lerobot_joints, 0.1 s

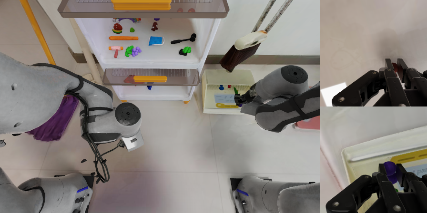R joints 1 13 -12 -158 -38 182 42, 418 -416 23, 20 -5 -98, 27 96 0, 25. L joints -36 6 -6 -162 36 157 29, 241 174 14, 7 23 -97, 95 -30 0, 15. Camera 66 3 711, 43 1 -90, 2 -100 -1
{"right_j1.pos": 1.0, "right_j2.pos": 12.5, "right_j3.pos": -12.0, "right_j4.pos": -158.0, "right_j5.pos": -37.9, "right_j6.pos": 182.4, "right_j7.pos": 42.1, "right_grip.pos": 28, "left_j1.pos": -36.4, "left_j2.pos": 5.6, "left_j3.pos": -6.3, "left_j4.pos": -161.9, "left_j5.pos": 35.8, "left_j6.pos": 157.5, "left_j7.pos": 29.3, "left_grip.pos": 17}

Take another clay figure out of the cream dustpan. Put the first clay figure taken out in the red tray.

{"right_j1.pos": -3.4, "right_j2.pos": 2.2, "right_j3.pos": -3.1, "right_j4.pos": -163.9, "right_j5.pos": -27.2, "right_j6.pos": 176.4, "right_j7.pos": 34.1, "right_grip.pos": 0, "left_j1.pos": -35.7, "left_j2.pos": -1.2, "left_j3.pos": -7.0, "left_j4.pos": -164.3, "left_j5.pos": 27.6, "left_j6.pos": 153.2, "left_j7.pos": 33.1, "left_grip.pos": 0}
